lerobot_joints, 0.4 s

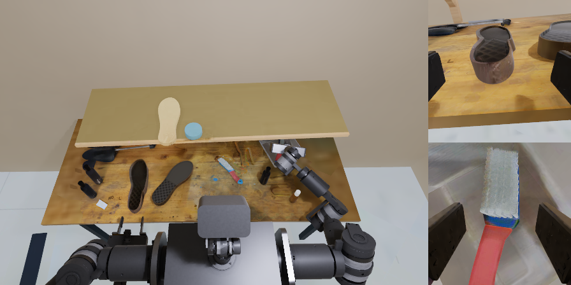R joints 144 -78 37 73 17 -81 -125, 599 -354 48, 59 -12 -80, -19 -98 1, 55. L joints -36 -42 150 -114 120 85 -119, 225 380 46, 99 1 -13, 0 -100 -8, 81. Camera -117 23 1190, 55 -1 -83, -1 -100 0
{"right_j1.pos": 143.9, "right_j2.pos": -77.7, "right_j3.pos": 36.8, "right_j4.pos": 73.4, "right_j5.pos": 17.3, "right_j6.pos": -80.7, "right_j7.pos": -125.0, "right_grip.pos": 64, "left_j1.pos": -36.4, "left_j2.pos": -42.3, "left_j3.pos": 150.2, "left_j4.pos": -114.0, "left_j5.pos": 119.5, "left_j6.pos": 85.3, "left_j7.pos": -118.9, "left_grip.pos": 94}

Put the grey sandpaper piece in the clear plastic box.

{"right_j1.pos": 147.2, "right_j2.pos": -79.5, "right_j3.pos": 38.1, "right_j4.pos": 84.3, "right_j5.pos": 28.3, "right_j6.pos": -90.3, "right_j7.pos": -135.0, "right_grip.pos": 62, "left_j1.pos": -36.4, "left_j2.pos": -42.3, "left_j3.pos": 150.2, "left_j4.pos": -114.0, "left_j5.pos": 119.5, "left_j6.pos": 85.3, "left_j7.pos": -118.9, "left_grip.pos": 95}
